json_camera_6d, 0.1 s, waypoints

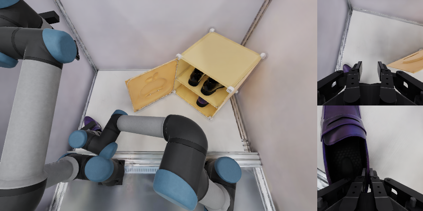R -333 197 891, 3 19 98, 80 -60 9, 6. L -377 -210 627, 5 19 98, 98 -20 -1, 30. Camera 960, -2 -50 -87
{"right": {"position": [-0.333, 0.197, 0.891], "rotation": [-0.604, -0.778, 0.172, 0.796, -0.598, 0.092], "gripper": 0.006}, "left": {"position": [-0.377, -0.210, 0.627], "rotation": [-0.189, -0.961, 0.200, 0.980, -0.196, -0.014], "gripper": 0.030}}

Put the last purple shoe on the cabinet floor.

{"right": {"position": [-0.336, 0.188, 0.875], "rotation": [-0.603, -0.781, 0.164, 0.798, -0.597, 0.090], "gripper": 0.000}, "left": {"position": [-0.378, -0.210, 0.627], "rotation": [-0.195, -0.960, 0.201, 0.979, -0.202, -0.013], "gripper": 0.030}}
